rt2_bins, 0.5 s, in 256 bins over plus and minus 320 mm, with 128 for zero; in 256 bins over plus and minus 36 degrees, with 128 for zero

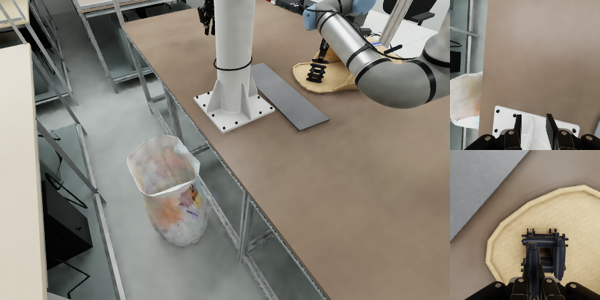R 407 -64 121, 0 1 -100, 81 58 0, 12. L 7 235 231, -25 -2 -97, 96 11 -25, 33. Camera -474 -682 634, 34 57 -75, 85 -52 -2

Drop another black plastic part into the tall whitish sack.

0 67 112 121 126 132 210 255 128 128 128 128 128 128 160
